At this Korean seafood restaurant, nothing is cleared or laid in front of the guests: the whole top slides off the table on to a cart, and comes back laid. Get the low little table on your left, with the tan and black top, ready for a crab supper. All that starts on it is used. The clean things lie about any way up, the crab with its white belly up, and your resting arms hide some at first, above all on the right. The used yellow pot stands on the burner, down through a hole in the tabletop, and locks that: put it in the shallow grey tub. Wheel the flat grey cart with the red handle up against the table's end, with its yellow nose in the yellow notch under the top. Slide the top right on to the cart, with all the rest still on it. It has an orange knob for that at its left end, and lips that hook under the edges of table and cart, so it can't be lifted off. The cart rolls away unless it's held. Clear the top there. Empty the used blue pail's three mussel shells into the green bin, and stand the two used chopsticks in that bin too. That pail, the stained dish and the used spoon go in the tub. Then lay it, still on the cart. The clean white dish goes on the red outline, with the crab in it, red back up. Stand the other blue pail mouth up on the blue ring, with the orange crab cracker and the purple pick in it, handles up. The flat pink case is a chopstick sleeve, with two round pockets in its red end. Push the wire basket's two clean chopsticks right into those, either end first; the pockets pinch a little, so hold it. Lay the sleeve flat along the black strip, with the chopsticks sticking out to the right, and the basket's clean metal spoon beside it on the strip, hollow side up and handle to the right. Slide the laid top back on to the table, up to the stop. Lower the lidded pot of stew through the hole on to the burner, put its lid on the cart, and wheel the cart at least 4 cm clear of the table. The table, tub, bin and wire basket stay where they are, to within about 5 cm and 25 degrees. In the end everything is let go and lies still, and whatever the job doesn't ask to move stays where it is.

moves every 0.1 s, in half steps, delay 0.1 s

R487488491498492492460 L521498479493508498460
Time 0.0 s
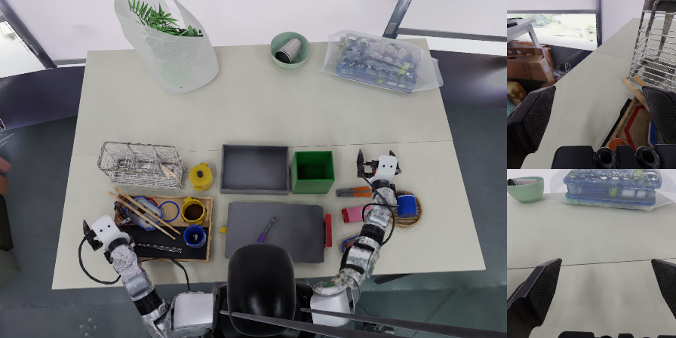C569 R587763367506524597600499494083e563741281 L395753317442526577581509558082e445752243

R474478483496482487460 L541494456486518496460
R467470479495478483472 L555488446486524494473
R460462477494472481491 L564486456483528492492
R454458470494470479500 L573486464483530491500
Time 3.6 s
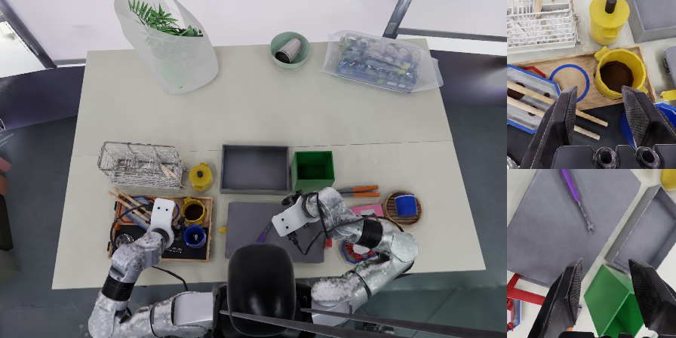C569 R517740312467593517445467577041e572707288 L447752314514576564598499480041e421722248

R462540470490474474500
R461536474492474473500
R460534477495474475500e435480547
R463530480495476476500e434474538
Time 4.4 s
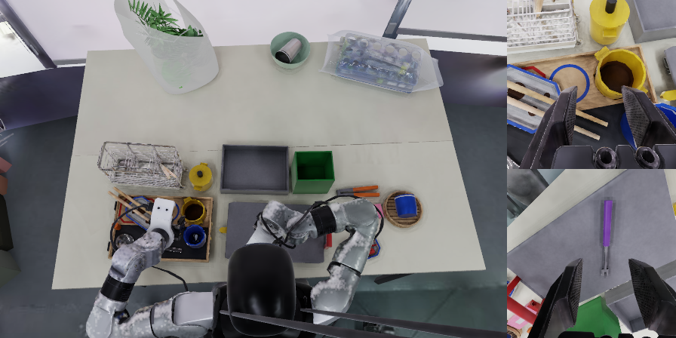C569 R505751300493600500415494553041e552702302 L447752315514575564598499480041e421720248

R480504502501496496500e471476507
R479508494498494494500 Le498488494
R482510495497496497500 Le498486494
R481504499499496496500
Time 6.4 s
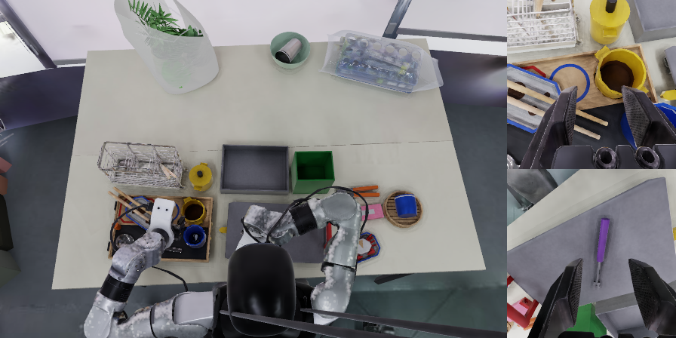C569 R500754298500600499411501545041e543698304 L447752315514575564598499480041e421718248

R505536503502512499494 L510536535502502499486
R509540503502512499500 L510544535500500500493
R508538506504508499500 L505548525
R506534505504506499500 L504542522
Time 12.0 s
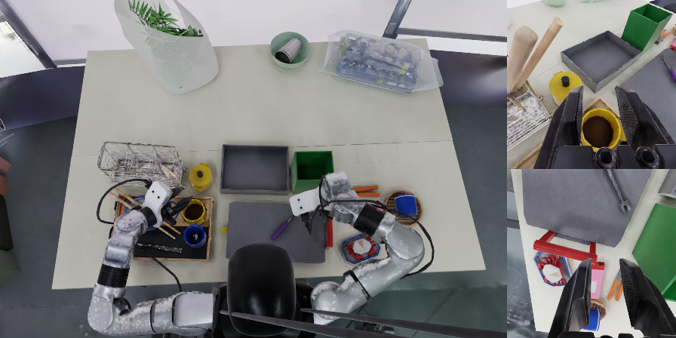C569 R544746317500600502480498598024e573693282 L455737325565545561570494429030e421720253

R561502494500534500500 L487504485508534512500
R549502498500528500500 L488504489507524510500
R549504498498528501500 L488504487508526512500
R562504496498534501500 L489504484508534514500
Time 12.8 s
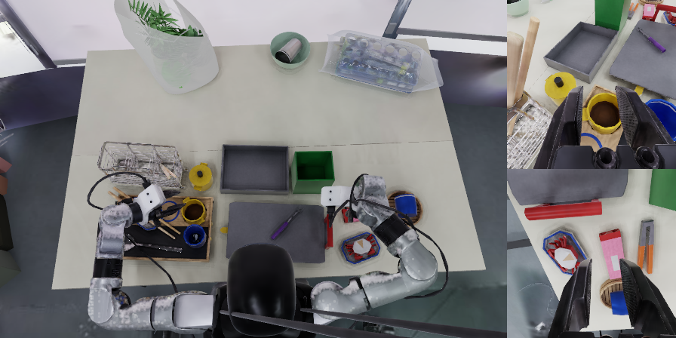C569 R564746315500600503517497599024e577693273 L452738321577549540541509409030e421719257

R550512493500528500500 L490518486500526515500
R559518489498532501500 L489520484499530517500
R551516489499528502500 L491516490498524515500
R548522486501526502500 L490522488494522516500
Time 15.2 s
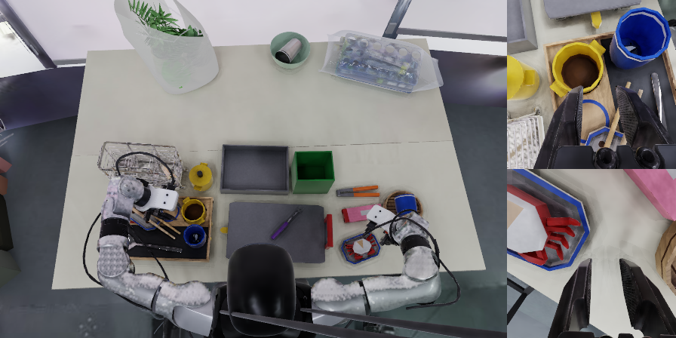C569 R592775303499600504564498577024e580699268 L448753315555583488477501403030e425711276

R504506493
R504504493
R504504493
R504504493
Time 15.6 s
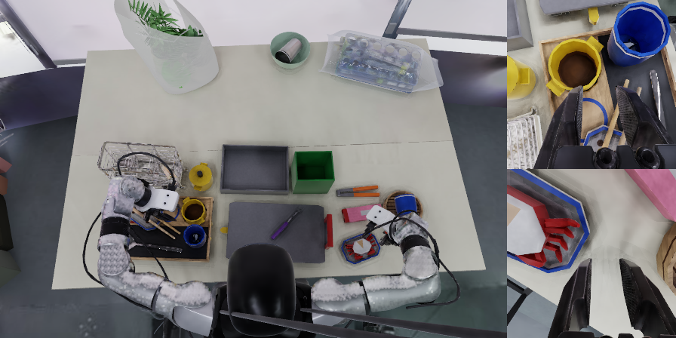C569 R592775303499600504564498577024e580699269 L447754315554583487477500403030e425711276

R505502494
R503502497
hold
hold
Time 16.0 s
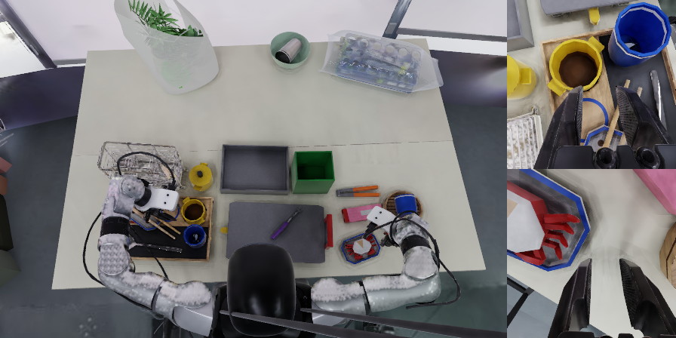C569 R592776302499600503565498576024e580699269 L447753315554583488477500403030e425710276

hold
hold
R486474510499492498516 L512516497500504500493
R475450520499486498516 L522534491500508500493
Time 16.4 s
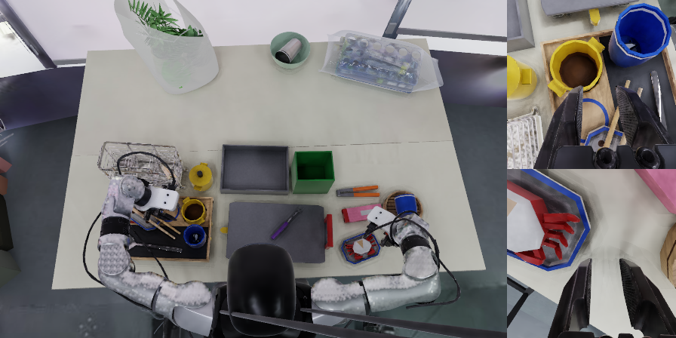C569 R592775303499600503565498576032e580699268 L448754315555583488477500403027e426711277

R467432529499480498509 L530548487499512502500
R467430529499478498500 L526548488499508502500
R467430531499478496500 L522542491
R467428531501478496500 L520540490
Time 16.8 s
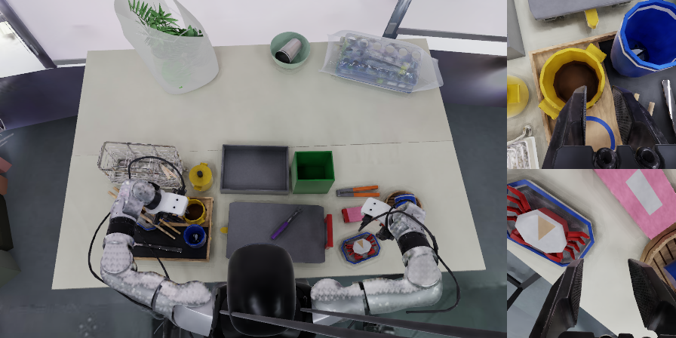C569 R585763308498600503555499584040e580696267 L453761314555582485473501404023e426713277

R459432531501472496500 L512526492499502502477
R451436531501468498500 L505514494499502504477e502492506
R454446528501470498500 L499508496499500504491e502490506
R447452526503468497500 L493512498497496503500
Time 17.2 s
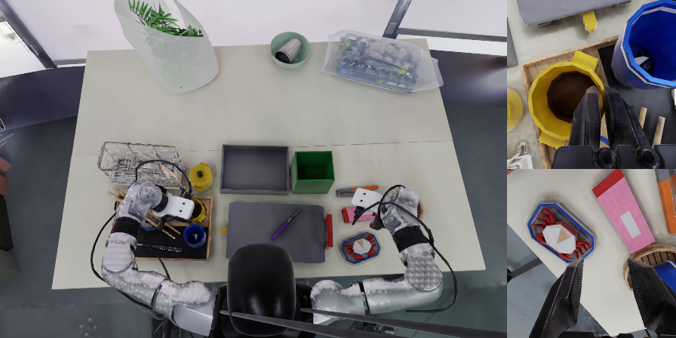C569 R577753312498600502540499592040e579695268 L456763313553583484469501405005e426714278

R438456525503462497500 L493510498
R453468518503472497500 L493510498
R453476516503470497500 L496510499
R442480517503464497500 L496510499497496503496
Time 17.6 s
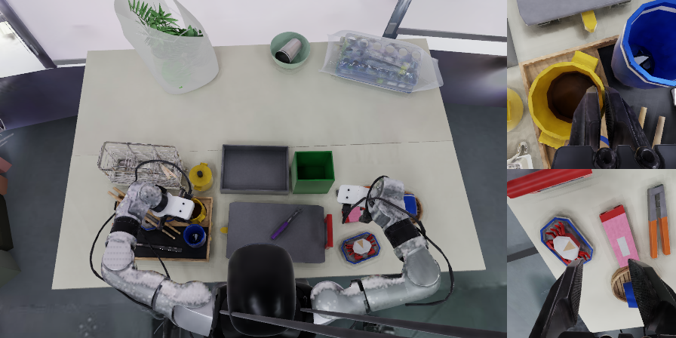C569 R569748314498600500524500597040e578694272 L455763313554582484469501405005e426713278

R428482517505456496500 L495510497497496503496
R425484516506454498500 L493510498499496502496
R425488514506454498500 L496510499
R425488514506454498500 L496510499499496502496
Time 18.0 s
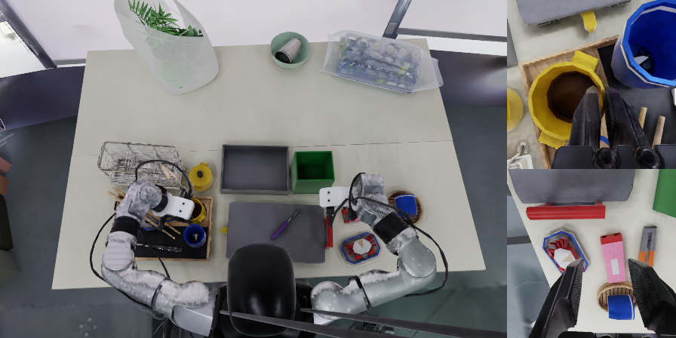C569 R556747316499600500498500600040e576693277 L455763313554582484469501405005e426713278

R425488514506454498500 L493510498497494503496e501490502
R425488514506454498500 L493510498497494503496e501490504
R424490512506454498500 L493510498497494503496
R424492510506454498500 L493510498499494502496
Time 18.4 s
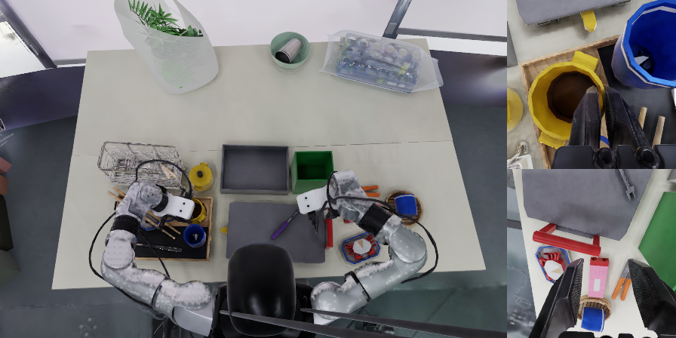C569 R543747317499600499471501596040e572693284 L455763313554583484470501405005e426711278

R423496502506454498500 L493510498
R424500498506454500500 L493510498
R428508488506458500500 L493510498
R437510483507462502500 L493510498
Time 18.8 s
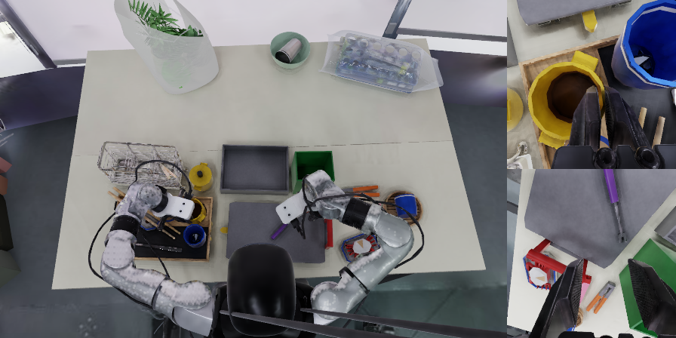C569 R530749315500600497446503584040e566693291 L455763313554583484470501405005e426711278

R447510484506470500500 L493510498
R459508487506476500500 L493510498
R466506489506480500500 L493510498
R472504491507484502500 L493510498
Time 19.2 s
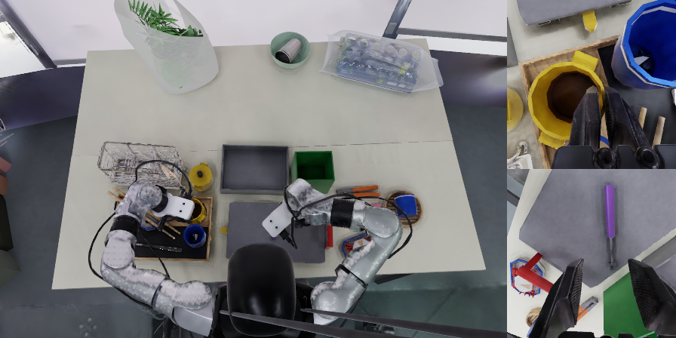C569 R522752311501600497434502575040e562694294 L455763313554583484470501405005e426711278

R477504494507486502500 L494510500
R480502497507488502500 L494510500
R480500497506490500500e485492506 L493510498
R480500497504490501500e485492506 L493510498
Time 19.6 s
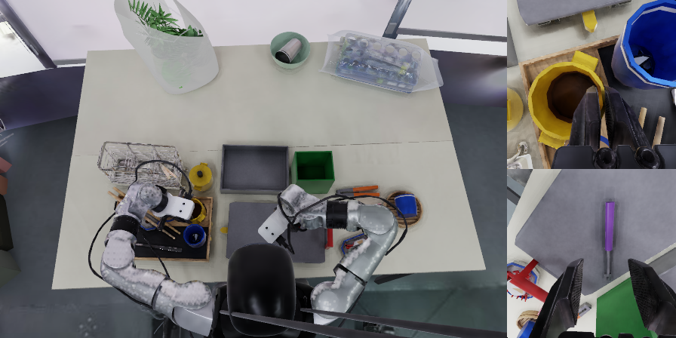C569 R519754310500600499429501570040e560694296 L455763313554583484470501405005e426711278

R484502494504492501500 L493510498e504492505
R486502494502492501500 L493510498e504492505
R489498497502494501500 L493510498497496503496
R494496500 L493510498496494501496
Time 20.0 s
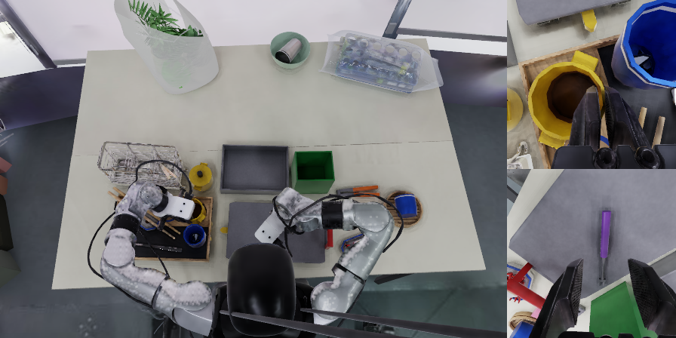C569 R517755309500600500426500568040e558694297 L455763313554583484470501405005e427710279

R496496501 L493510498497496503496
R496496501 L493510498
R497496503 L493510498
R496496501 L493510498
R496496501 L493510498497496503496
R496496501 L493510498
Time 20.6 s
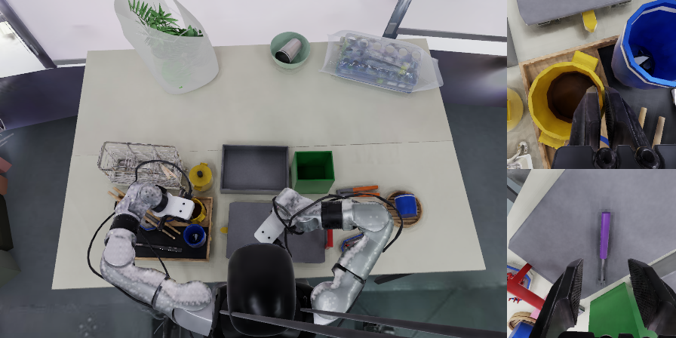C569 R517755308500600500426500567040e558694297 L455763313554583484470501405005e427710279

R497496503 L493510498497496503496
R497496503 L493510498497496503496
L493510498497496503496
L494510500497496503496
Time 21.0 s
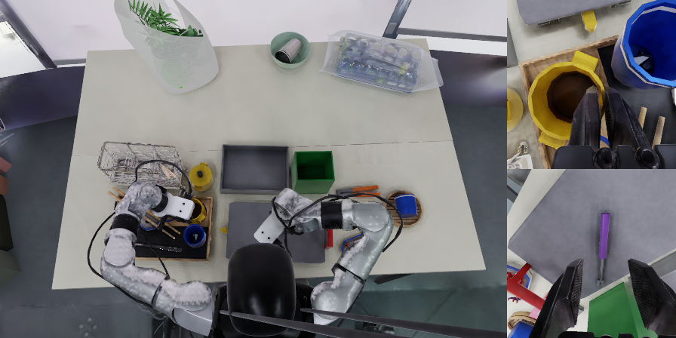C569 R517754309500600500426500567040e558694297 L455763313554583484469501405005e427710279

L493510498497496503496
L493510498497496503496
R500530500502502499495 L496494499499494502496
R499560498502506499495 L495478497499494502496
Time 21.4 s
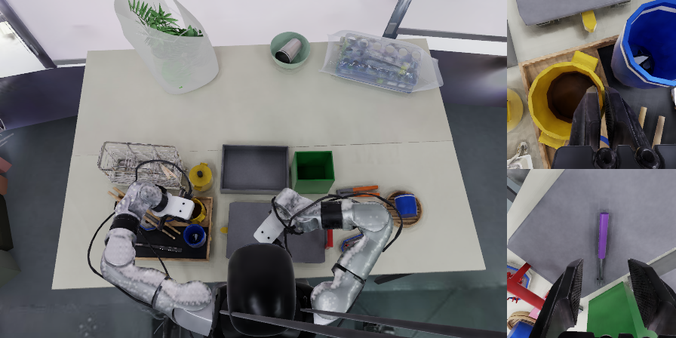C569 R516755309499600501426499567038e557695298 L455763313554583484470501405005e427709279

R503558497499506498500 L495476497
R506554500 L496468499
R505558503 L496462501
R505544503501500498465 L506448498500492500496
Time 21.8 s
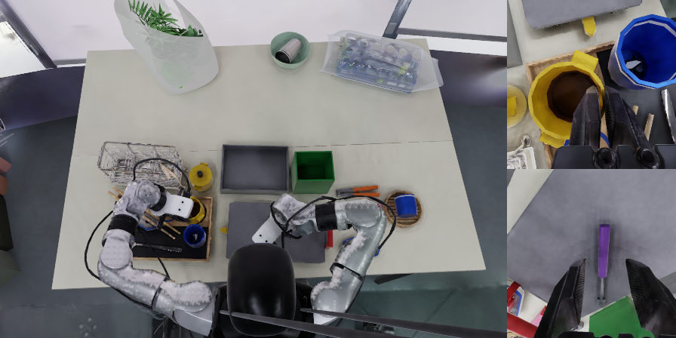C569 R516766308499600500428500569036e556699300 L455758312553583484472500404005e426706277

R505520503501500498465 L515444495500486500496
R505506503501500498480 L537462491499474498496
R504504499499500498492 L552484491497464497496
R504504499499500498492 L557498508497458497496
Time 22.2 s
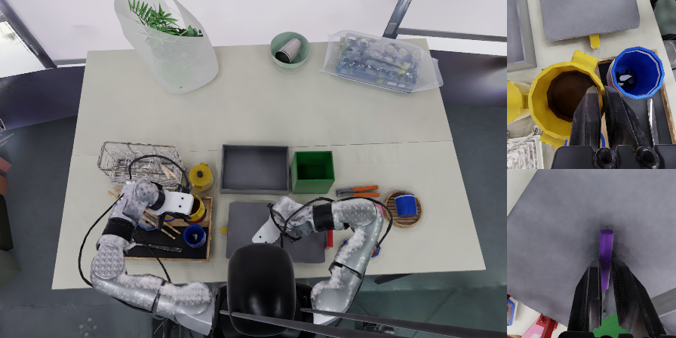C569 R516768308500600500428499569009e555702300 L459750312555583493486501401005e425702273

R506504498499500498492 L557500529498456499496
R506504498 L555500551499454498496
R504504499 L554500561499454498496
R504504499 L551500566499454498496
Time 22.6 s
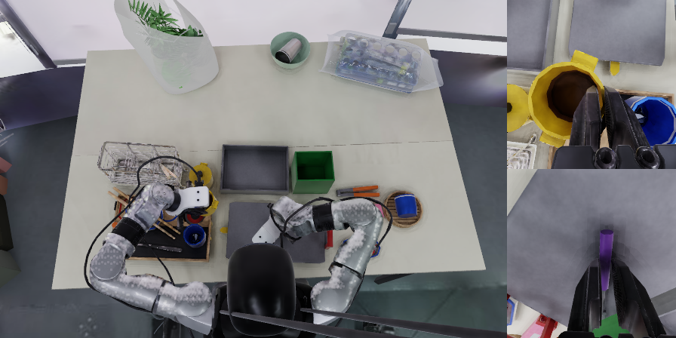C569 R516768308500600500427500569009e555702300 L470751319557582507513500401005e426701276

R504504499 L549498567500452500496
R504504499 L545498568500452500496
R504504499 L544498570500454500496
R504504499 L526496551500468500496
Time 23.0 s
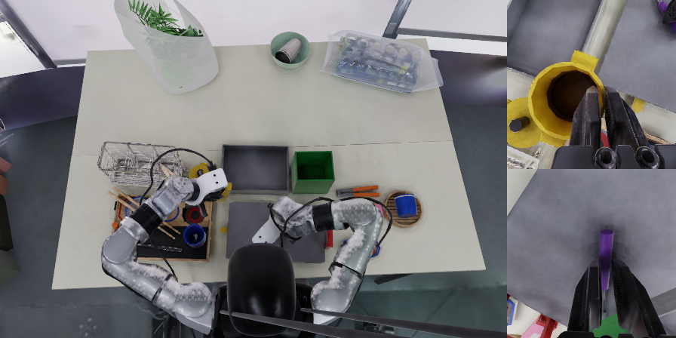C569 R516768308500600500427500569009e555702300 L479751330553582521539499408005e431702284

R504504499 L522496554502470499496
R504504499 L524498566504468499496
R504504499 L533498568504472499496
R504504499 L522500575504472499496
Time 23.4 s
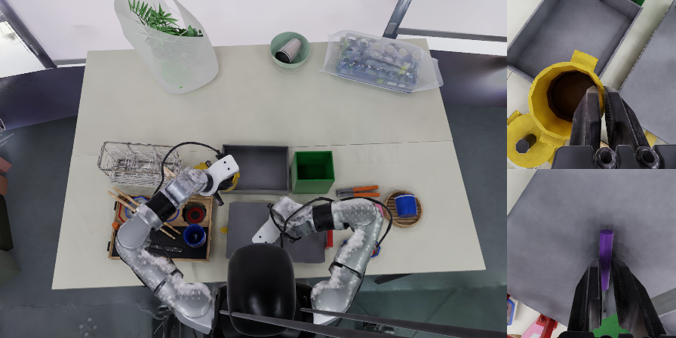C569 R516768308500600500427500569009e555702300 L485753339548583529554498416005e438704292

R504504499 L520502580504472499496
R504504499 L519504584504472499496
R504504499 L510498562504478501496
R504504499 L502510548504484501496
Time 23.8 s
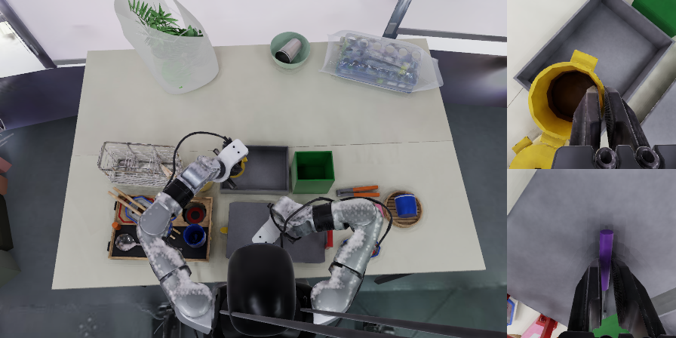C569 R516768308500600500427500569009e555702300 L490755351545582535565497424005e447707298

R504504499 L498522536505490503496
R504504499 L503530532504492501496e526530511
R504504499 L497522524505494503496e516524506
R504504499 L495514518505496503496
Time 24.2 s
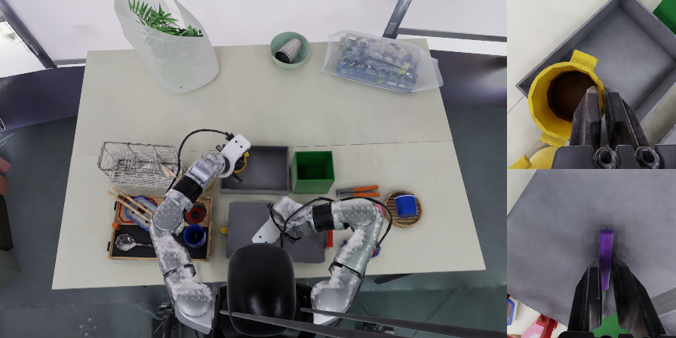C569 R516768308500600500427500569009e555702300 L491761355543582538570496428005e452711300

R504504499 L495510512505500503496
R504504499 L498514507
R504504499 L498512507505502503496
R504504499 L499512504505502503496
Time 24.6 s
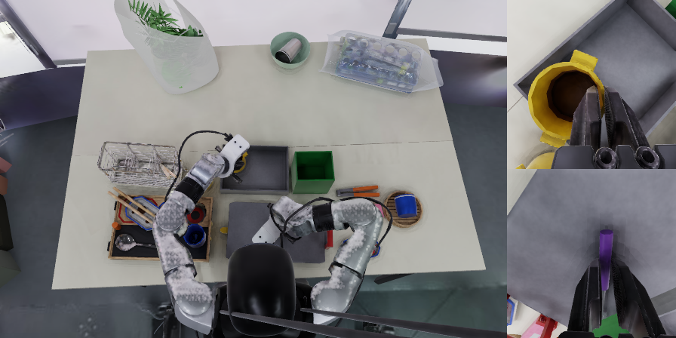C569 R516768308500600500427500569009e555702300 L490763356543582539570497429005e453713300

R504504499 L499514504504502505496
R504504499 L499514504504502505496
R504504499 L497510505504502505496
R504504499 L497508503503502503514
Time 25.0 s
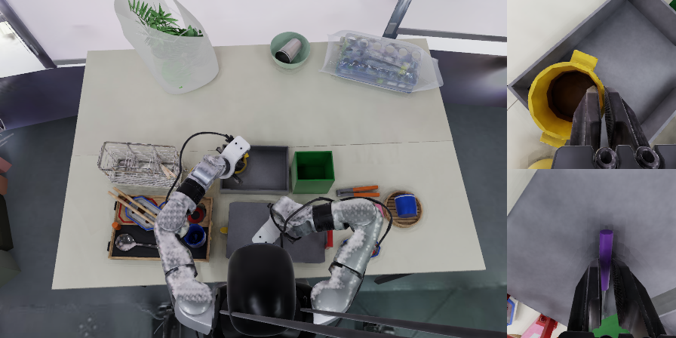C569 R516768308500600500427500569009e555702300 L491765357543581539570497429005e453714300

R504504499 L496508499501502504514
R504504499 L496506499501502504510
R504504499
R504504499
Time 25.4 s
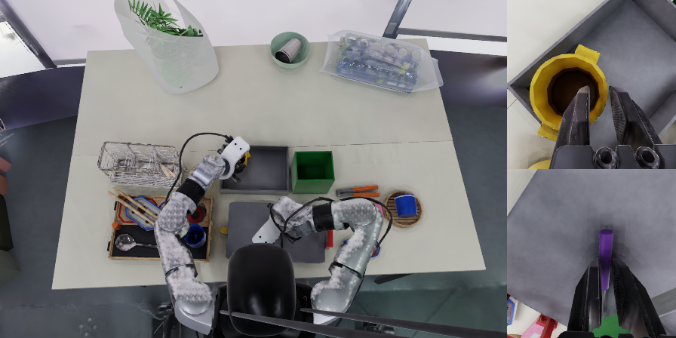C569 R516768308500600500427500569009e555702300 L490766357543581539570497429018e453715300

R504504499
R504504499
R504504499
R504504499
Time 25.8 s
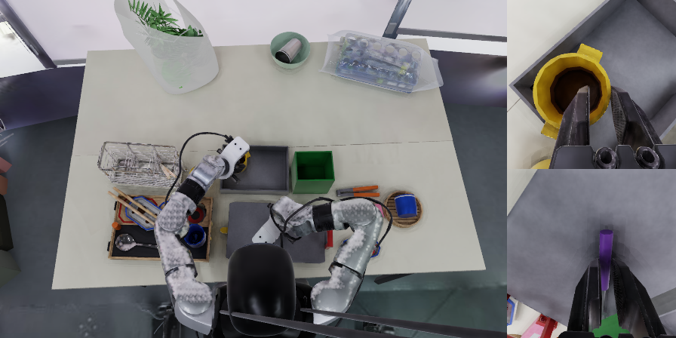C569 R516768308500600500427500569009e555701300 L490766357542582540570499429018e452714300

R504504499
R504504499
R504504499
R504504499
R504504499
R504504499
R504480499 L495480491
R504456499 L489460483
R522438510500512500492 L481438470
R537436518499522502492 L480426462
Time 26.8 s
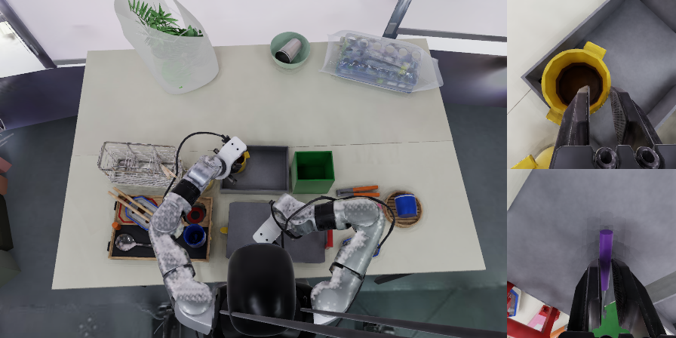C569 R518762310501600503429499571009e558698298 L486761355540582541570501429018e448712298

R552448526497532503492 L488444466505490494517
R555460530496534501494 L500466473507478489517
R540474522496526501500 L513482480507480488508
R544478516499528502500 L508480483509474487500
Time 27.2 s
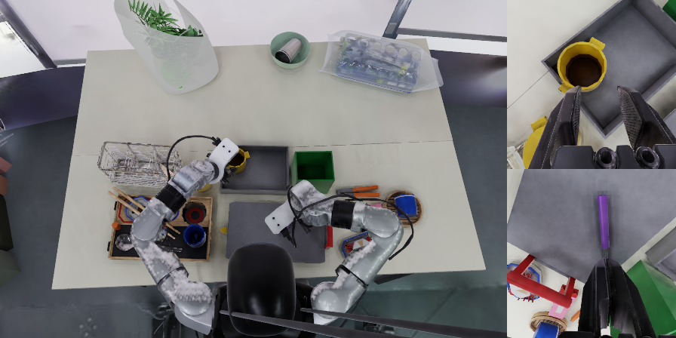C569 R528754316501600502445499584000e563695294 L483754351537579548577502436034e441709295

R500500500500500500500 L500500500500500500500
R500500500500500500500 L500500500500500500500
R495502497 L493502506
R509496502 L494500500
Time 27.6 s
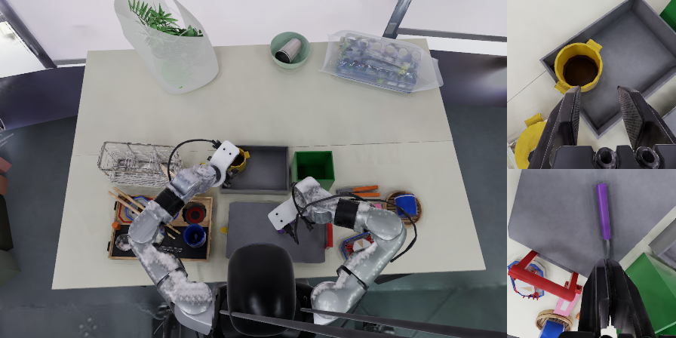C569 R530754316501600502448499586000e564694293 L482754350535579551579504439034e440710294

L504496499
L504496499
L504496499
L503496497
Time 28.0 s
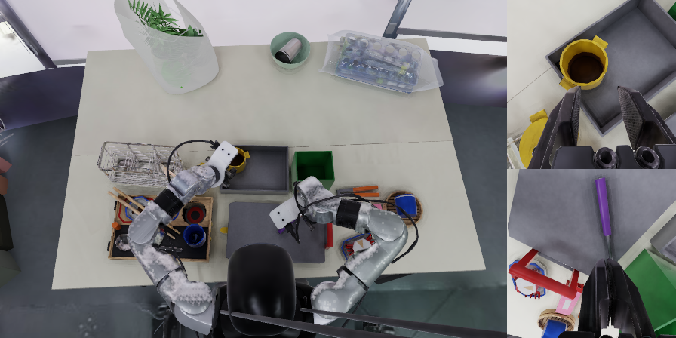C569 R530754316501600502448499586000e565694292 L482754350535579551579504439034e439710294

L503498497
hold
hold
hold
